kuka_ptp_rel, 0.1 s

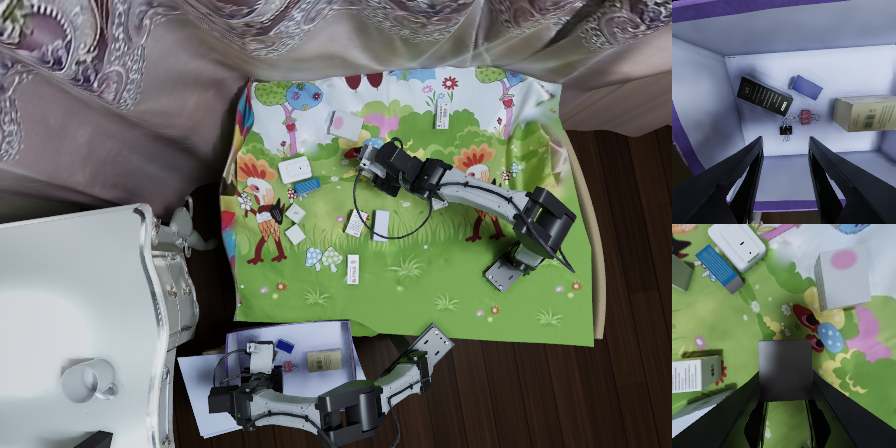R joints 15 106 69 -24 -2 -6, 428 -79 76, 46 16 -87, 35 -94 2, 34. L joints 52 123 88 -56 5 93, 259 492 17, 6 -8 -100, -67 -74 2, 49. Camera 335 159 1288, 6 -6 -100, -70 -71 0

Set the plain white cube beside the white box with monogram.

R: PTP_REL {A1 -0.31, A2 -2.48, A3 -3.66, A4 1.09, A5 -0.42, A6 -0.74}
R: GRIP(28.9)
L: PTP_REL {A1 -1.78, A2 -1.04, A3 -0.08, A4 -0.67, A5 0.33, A6 -1.17}
L: GRIP(49.0)
